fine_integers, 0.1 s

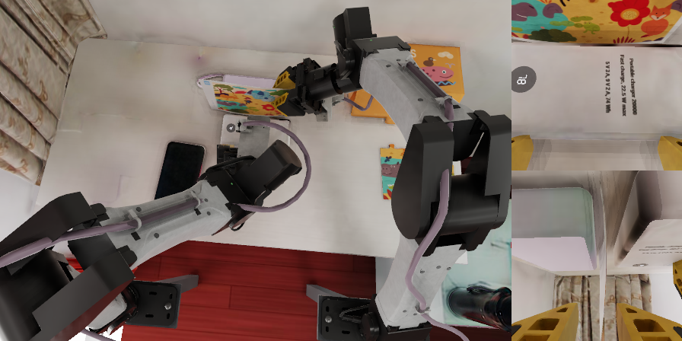R 421 -28 80, 0 77 -64, -100 2 2, 24. L 316 14 35, 68 -1 -74, 0 -100 1, 84. Camera 97 -7 698, 26 2 -97, 8 -100 0
42053,-2798,8024,-16766,17234,8090,2385,31561,1408,3518,29197,11,11357,8396

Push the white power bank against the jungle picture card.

42043,-2809,8008,-16767,17242,8091,3118,31464,1412,3502,29237,2,11295,8320
